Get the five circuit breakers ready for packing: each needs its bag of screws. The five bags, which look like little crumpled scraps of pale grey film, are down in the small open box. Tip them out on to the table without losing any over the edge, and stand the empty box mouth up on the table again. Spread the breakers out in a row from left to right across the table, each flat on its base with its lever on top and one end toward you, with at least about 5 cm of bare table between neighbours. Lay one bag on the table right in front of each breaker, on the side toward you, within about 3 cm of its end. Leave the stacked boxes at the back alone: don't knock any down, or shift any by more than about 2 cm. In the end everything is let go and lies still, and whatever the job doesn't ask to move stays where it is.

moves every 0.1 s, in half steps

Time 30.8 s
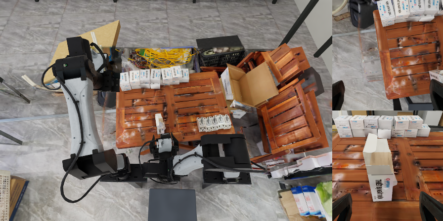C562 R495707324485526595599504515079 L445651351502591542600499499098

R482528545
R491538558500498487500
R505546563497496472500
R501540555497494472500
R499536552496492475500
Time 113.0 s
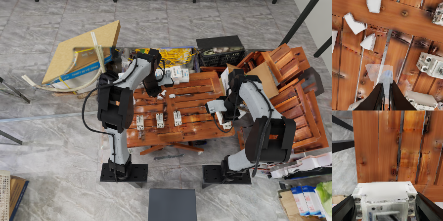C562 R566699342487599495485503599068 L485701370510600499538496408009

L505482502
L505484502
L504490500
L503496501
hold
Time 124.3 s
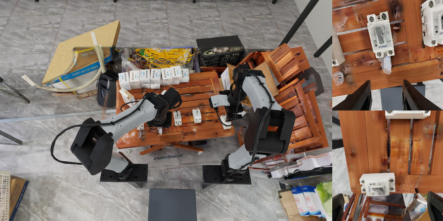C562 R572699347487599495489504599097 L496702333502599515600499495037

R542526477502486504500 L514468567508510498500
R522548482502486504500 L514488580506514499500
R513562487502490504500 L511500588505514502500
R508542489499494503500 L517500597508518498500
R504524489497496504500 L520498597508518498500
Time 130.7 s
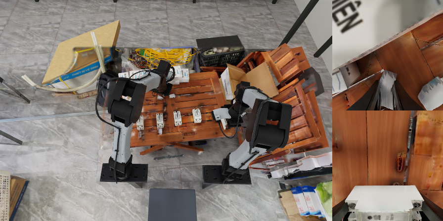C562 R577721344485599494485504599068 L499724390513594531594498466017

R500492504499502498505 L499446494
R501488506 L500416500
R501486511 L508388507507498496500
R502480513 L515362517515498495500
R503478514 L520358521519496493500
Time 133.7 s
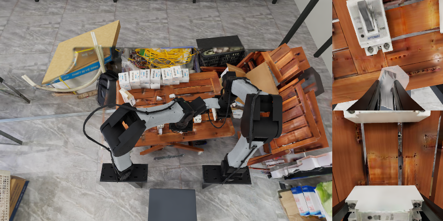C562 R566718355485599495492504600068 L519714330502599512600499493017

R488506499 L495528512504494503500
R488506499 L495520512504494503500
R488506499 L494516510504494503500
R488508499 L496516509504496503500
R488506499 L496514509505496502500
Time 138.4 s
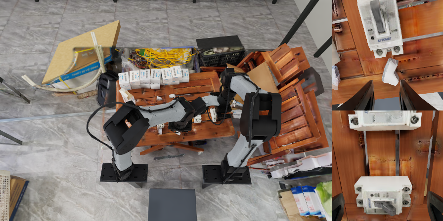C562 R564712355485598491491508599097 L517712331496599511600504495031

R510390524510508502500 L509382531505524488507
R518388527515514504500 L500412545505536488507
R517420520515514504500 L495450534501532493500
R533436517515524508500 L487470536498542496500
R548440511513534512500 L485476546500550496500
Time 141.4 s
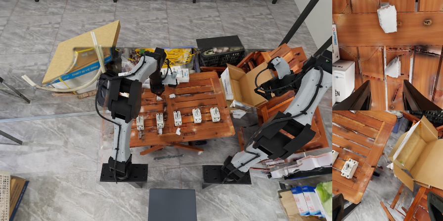C562 R602662359468582547586504550097 L489711383508600501512500401037

R516482501504508500500 L504530489493508495500
R513484500504506500500 L504522489491506496500
R513484498 L504516491493506495500
R513486498 L504516491493504495500
R513486498 L504514491493504495500
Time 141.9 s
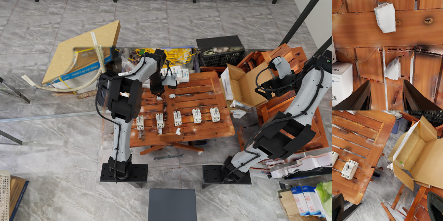C562 R602661359468582548587505549097 L489713382508600501511500401037

R513486498 L504514491493504495500
R513486498 L504514491493504495500
R513486498 L504514491493504495500
R513486498 L504514491493504495500
R513486498 L504514491493504495500
R513486498 L504514491493502495500
R509488500 L503510492494502496500
R504494500 L502506495
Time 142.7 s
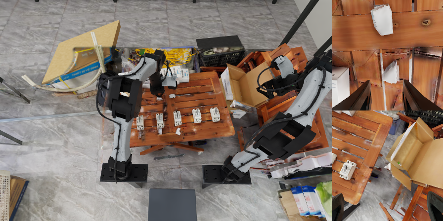C562 R603660359470581550588503548097 L490714382510599498509497400037

L500502496
hold
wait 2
L495520494500512500500
L488540490500524500500
L487548488498524501500
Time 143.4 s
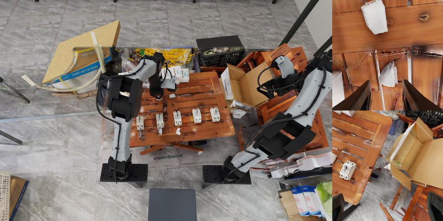C562 R604660359470581550588503548097 L488718381510599497503496400037

L491544491500518500500
L496532496500512500500
L498524496500506500500
L500514500500504500495
L500508500500502500495
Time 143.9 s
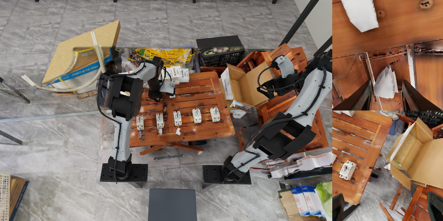C562 R604659359470581550588503548097 L487723380510599496497496400035

L502504499500500500490
L502504499500500500490
L502504499500500500490
L500504500500500500490
L502504499500500500490
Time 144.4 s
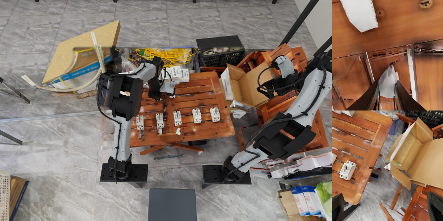C562 R604659359470581550588503548097 L487723380510599496497496400018

L502502499500500500491
L502504499500500500491
L502504499500500500495
L502504499500500500495
L500456500500496500495
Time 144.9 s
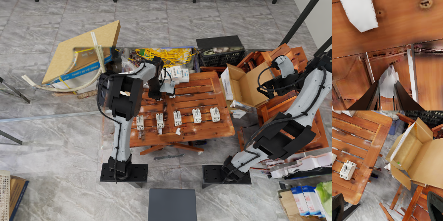C562 R604659359470581550588503548097 L487723380510599495497495400018

L500410500502494499505
L510374506507488496500
L519352520517482494500
L535362507521472492500
L548378494522466491500
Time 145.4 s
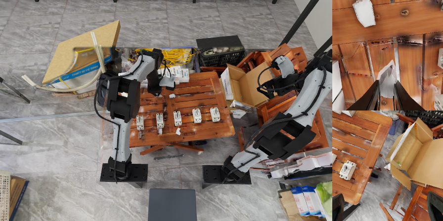C562 R604659359470581550588503548097 L488708377510599493505493400018

L565412469518456491500
L576438450513450491500
L556458456510458493500
L552466456508456494500
L553468455511450495500
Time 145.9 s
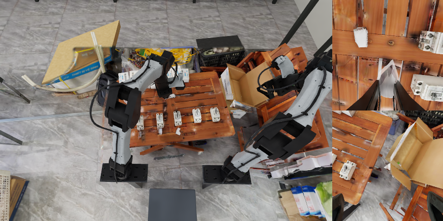C562 R604660359470581550588503548097 L500703369513599500528496404018

L545466461511458495500
L548464458511456495500
L550466457513450495500
L540468464512458496500
L545466460512454496500
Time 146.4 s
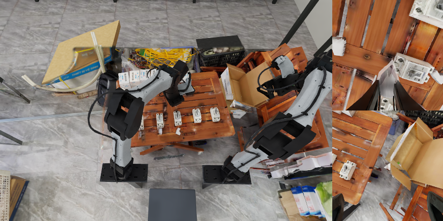C562 R604660359470581550588503548097 L511703359514599505548497412018

L547466460513448495500
L537466468513456495500
L543466465514454493500
L545466461516448492500
L537466468515456495500
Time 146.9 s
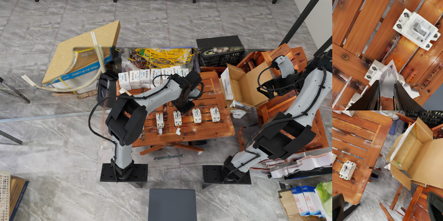C562 R604660359470581550588503548097 L522703349513599510567499426018

L543466465514452493500
L546466463516446492500
L537466472516456492500
L545466468516452492500
L549466468516446492500
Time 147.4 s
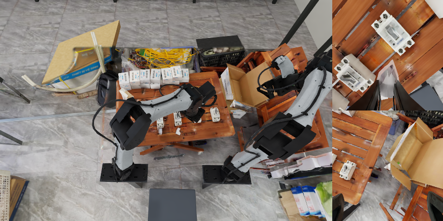C562 R604660359470581550588503548097 L530703341510598515581501442018

L543466478516456492500
L551474476515452490500
L553484476516446492500
L551512481515446495500
L544536494516448492500
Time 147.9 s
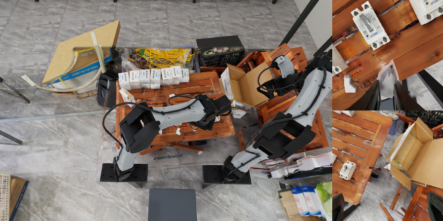C562 R604660359470581550588503548097 L542705332507597522594501466018

L522550518516456492500
L508550525515466495500
L492548520512474501500
L491542518510480502500
L491530518510484502500
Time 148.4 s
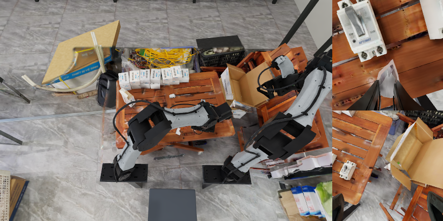C562 R604660359470581550588503548097 L545717335506596526598499482018

L494522514510488502500
L495518512508492503500
L495516512508492503500
L492516511508494503500
L492514511510494502500
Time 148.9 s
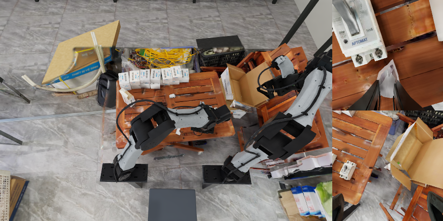C562 R604660359470581550588503548097 L545721335506596527599498484018

L492514511508494503500
L493512513508492503500
L495508512508492503500
L495502512508494503500
L495498512510494502500
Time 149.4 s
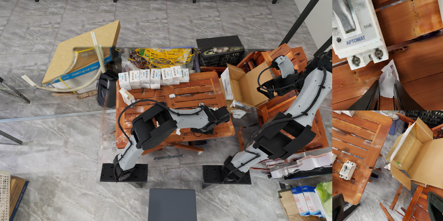C562 R604660359470581550588503548097 L545724335505596526599499484018

L495496512509494500500
L495496512510494502500
L495494512510494502500
L495494512510494502500
L495494512510494502500
L495494512509494500500
L495494512509494500500
L495494512508494503500
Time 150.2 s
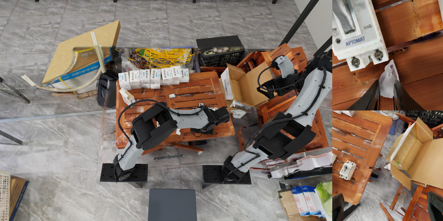C562 R604660359470581550588503548097 L545724335506596527599499484018

L494494510508494503500
L495494512507494501500
L495494512507494501500
L495494512508494503500
L495494512508494503500
L495494512508494503500
L495494512507494501500
L495494512507494501500
L496494509507496501500
L496494509507496501500
L496494509507496501500
L496494509507496501500
L496494509505496502500
L495494507505496502500
L491494513505496502500
L485494519505496502500
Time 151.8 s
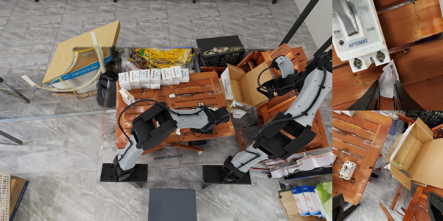C562 R604660359470581550588503548097 L545724336505596528599499485018

L487494518505496502515
L489494514505498502515
L493492508505500502509
L495494507
L495492507
L495492507
L495480507
L496468509
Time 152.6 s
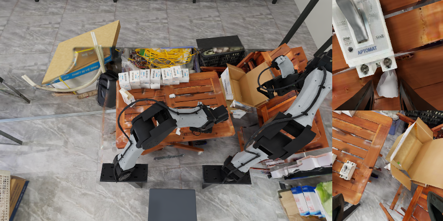C562 R604660359470581550588503548097 L544724337504596528599499487031

L498442510506500499500
L504420512508500498500
L514380518510504493500
L523346524512508487500
L515348539510520484507
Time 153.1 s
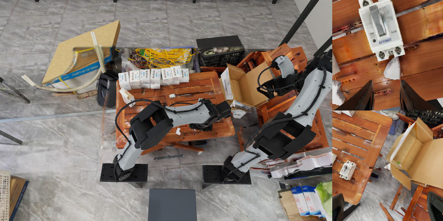C562 R604660359470581550588503548097 L541713336498597525599506485033

L504370552510530484507
L480412566504542491500
L468442570500552496500
L465456572499558498500
L464456570499564498500
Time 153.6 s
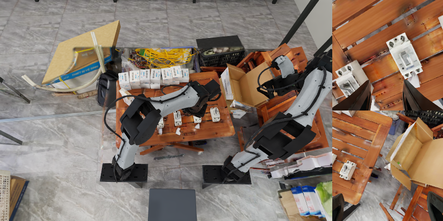C562 R604660359470581550588503548097 L532706350503598520593504464038

L469456567500566496500
L471456571502568495500
L472458573500568496500
L471466571499568498500
L472480573497568499500
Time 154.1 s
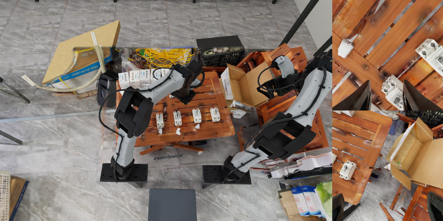C562 R604660359470581550588503548098 L521702365509599513576502435038

L470490569496568500500
L469488572497568499500
L470486573499568498500
L474496569501566497500
L480506562501562497500
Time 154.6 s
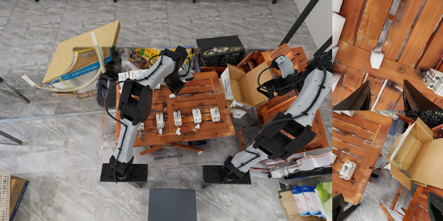C562 R604660359470581550588503548098 L511703378509599504552499414038

L492506538501548497500
L504512521503536496500
L512514510504526496500
L512518505503520496500
L508526503501516497500
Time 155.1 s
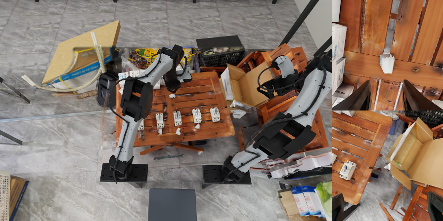C562 R604660359470581550588503548098 L508708383509600502532499405038

L505532497496514497500
L505528497496510497500
L504522498498508496500
L504520498499508498500
L502520499499508498500
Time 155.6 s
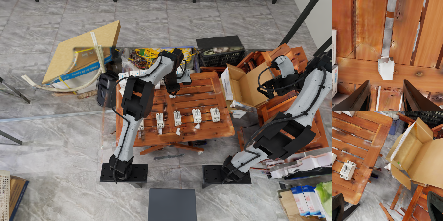C562 R604660359470581550588503548098 L508713383509600500528498404038

L503518501499508498500
L502514499499506498500
L502508499
L504504498
L504502500
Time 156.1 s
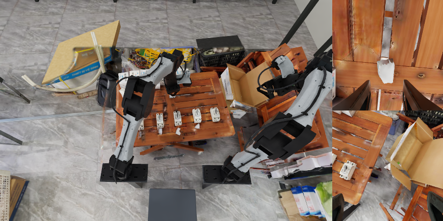C562 R604660359470581550588503548098 L508714383509600500525498403038

L503502501
L503502501
L503502501
L503502501
L503502501
L504502500
L504502500
L504502498
L504502498
L504502498
hold
hold
L504502500
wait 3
L503520501499498498500
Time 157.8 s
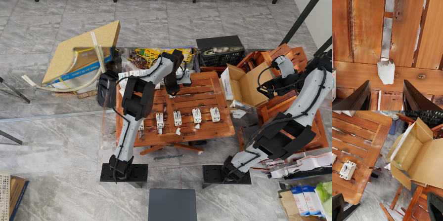C562 R604660359470581550588503548098 L508715384510600500525498403038

L501540502
L499548498
L497546495
L498530496
L499520498
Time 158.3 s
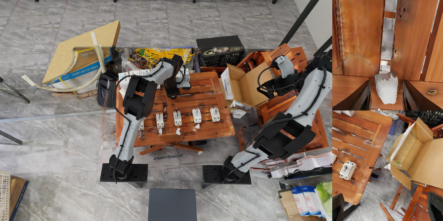C562 R604660359470581550588503548098 L508723384510599500525497403038

L500510500500496500495
L500506500498496501495
L498504496498496501490
L498504496498498501490
L498504496498498501490
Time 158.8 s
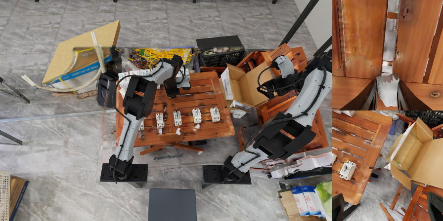C562 R604660359470581550588503548098 L508723384510599501525498403024

L498504496498498501490
L499504494496498502490
L499504494496498502491
L500504496498498501491
L500504496498498501495
